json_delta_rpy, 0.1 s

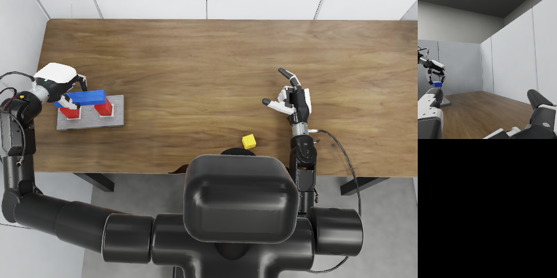R 447 -169 128, 48 80 37, 87 -49 -6, 105, tips -4 73 186, -4 199 180, -14 122 115, -33 124 111, -52 127 109. L 435 425 123, -8 -25 -97, 95 -32 0, 41, tips 9 112 182, 8 172 178, 17 124 114, 36 124 110, 55 127 108. Camera -38 35 1065, 32 0 -95, -3 -100 -2

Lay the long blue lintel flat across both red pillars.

{"left": {"position": {"x": -0.8, "y": 1.6, "z": -0.9}, "rotation": {"roll": -0.1, "pitch": 0.0, "yaw": -0.3}, "grip": 0.11}}
